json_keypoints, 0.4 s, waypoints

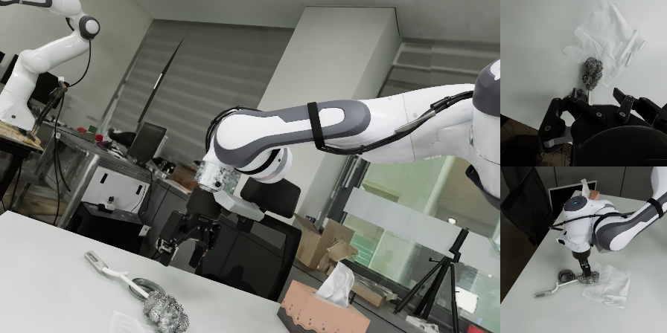R 695 273 112, -7 -3 -100, -60 80 2, 89. Camera 60 460 314, 94 -34 7, -33 -83 44
{"arm": {"points": [703.8, 276.9, 232.0, 727.9, 229.2, 111.5, 662.5, 316.9, 113.3]}}

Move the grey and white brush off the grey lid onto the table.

{"arm": {"points": [702.7, 282.4, 144.2, 724.1, 233.9, 23.4, 661.4, 323.5, 25.9]}}
